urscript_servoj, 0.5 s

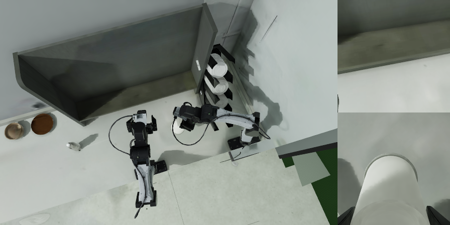R joints 63 100 107 -71 -3 11, 181 55 245, 16 40 -90, 81 -58 -12, 60. L joints -12 52 80 -63 0 0, 238 261 350, 80 -17 -58, -20 -98 1, 98. Camera -95 214 1509, 27 -8 -96, -29 -96 -1
servoj([1.0922, 1.7467, 1.8646, -1.2398, -0.0452, 0.1835]) # right
rq_move(99) # right
servoj([-0.2102, 0.9018, 1.3893, -1.1001, -0.0043, -0.0082]) # left
rq_move(1) # left

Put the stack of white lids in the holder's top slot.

servoj([1.1652, 1.8620, 1.7702, -1.2775, 0.0403, 0.2073]) # right
rq_move(113) # right
servoj([-0.2118, 0.8972, 1.3889, -1.1192, -0.0040, -0.0040]) # left
rq_move(0) # left
